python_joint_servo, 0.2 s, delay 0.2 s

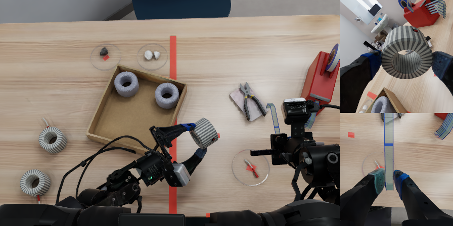R joints -26 47 6 124 42 -17 -63, 229 -225 165, 47 4 -88, 9 -100 0, 10. L joints -5 -22 55 69 24 18 -32, 248 -50 135, 57 -82 0, -58 -40 -71, 62. Camera -1 -11 865, 39 3 -92, 2 -100 -3
right.servo_j([-0.449, 0.819, 0.106, 2.166, 0.734, -0.298, -1.104])
right.gripper.move(0.010)
left.servo_j([-0.093, -0.375, 0.967, 1.211, 0.426, 0.314, -0.562])
left.gripper.move(0.062)

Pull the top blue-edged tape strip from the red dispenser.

right.servo_j([-0.084, 0.861, -0.140, 2.177, 0.771, -0.182, -1.273])
right.gripper.move(0.003)
left.gripper.move(0.046)
